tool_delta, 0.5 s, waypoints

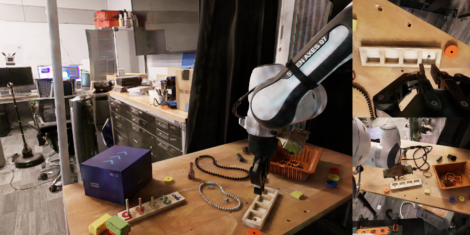R 229 369 594, 1 100 -1, -57 -1 -82, 14. Camera 466, -1 25 97, 100 3 0

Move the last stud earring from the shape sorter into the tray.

R496519543501499502501
